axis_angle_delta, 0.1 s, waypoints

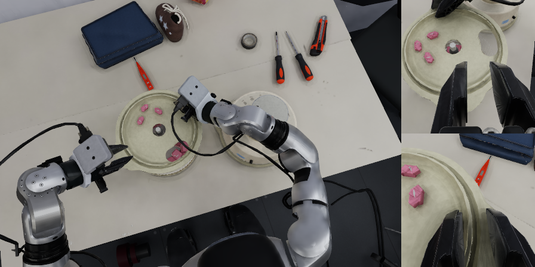R 402 0 160, 68 51 -53, 60 -80 0, 23. L 284 148 254, 22 -77 -59, -96 -28 0, 20. Camera 138 30 831, 24 -7 -97, -30 -95 0

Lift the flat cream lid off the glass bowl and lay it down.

right position: -0.2 0.2 -0.4; rotation: 0.66 0.47 0.58 1.1; gripper: 0.0
left position: 0.0 0.0 0.1; rotation: -0.27 -0.92 0.29 0.5; gripper: 2.0
